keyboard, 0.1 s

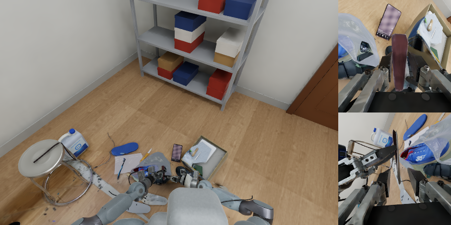R -25 1304 495, -88 29 36, 42 85 33, 32. L -50 1289 530, 50 57 65, 82 -56 -14, 28. Camera 1548, 0 76 65, 100 0 0

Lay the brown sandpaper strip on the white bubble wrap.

R> a1 x4 L> x5
